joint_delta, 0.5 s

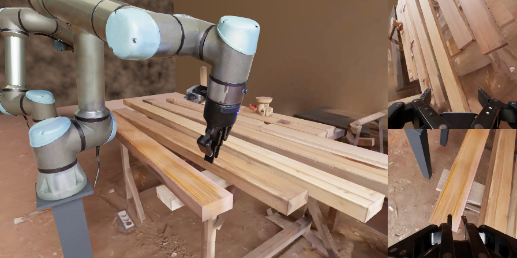R joints 19 -79 95 -91 -80 -2, 328 -697 193, 8 30 -95, 93 33 18, 20. L joints 142 -73 90 -114 -132 -14, 412 761 263, 56 -35 -75, -70 29 -66, 88. Camera -16 -1124 463, 52 78 -34, 83 -56 0

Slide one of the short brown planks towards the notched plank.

R490546464513497537493 L519543461513483479500
